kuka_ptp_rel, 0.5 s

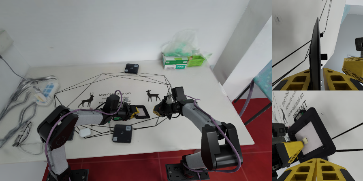R joints 5 81 48 -29 -41 44, 300 -175 123, 30 68 -66, -33 -58 -75, 0. L joints -39 112 57 22 35 -77, 318 -70 90, 18 -88 -43, 19 -40 90, 12. Camera -124 -65 846, 63 -1 -77, -5 -100 -3

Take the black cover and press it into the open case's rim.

R: PTP_REL {A1 9.60, A2 0.41, A3 -4.66, A4 24.27, A5 7.63, A6 24.33}
R: GRIP(22.0)
L: PTP_REL {A1 3.47, A2 -2.62, A3 -8.69, A4 13.04, A5 -7.08, A6 -8.87}
L: GRIP(0.0)
